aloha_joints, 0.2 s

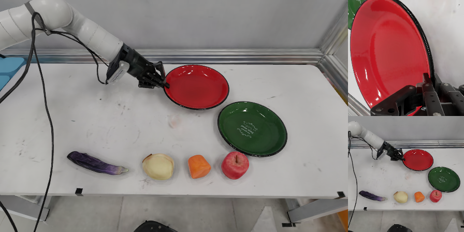R joints 21 24 176 -97 -62 -57 -122, 574 124 64, 37 -61 -70, -37 59 -71, 8. Camera 151 -165 526, 53 32 -78, 51 -86 0
[0.373, 0.415, 3.076, -1.696, -1.080, -0.999, -2.134, 0.09]

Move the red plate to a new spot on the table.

[0.402, 0.336, 3.076, -1.774, -1.087, -1.025, -2.110, 0.00]
